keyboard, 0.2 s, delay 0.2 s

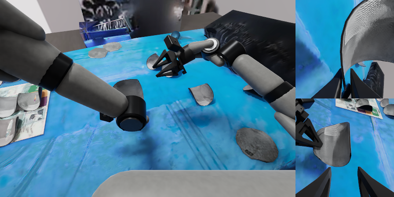R 38 316 451, -85 52 -10, -29 -31 90, 38. L -48 426 375, -6 48 88, 3 -88 48, 11. Base. Camera 549, 1 72 70, 100 -1 0

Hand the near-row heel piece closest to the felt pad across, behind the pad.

R> w1 L> d8 s1 e1 x11
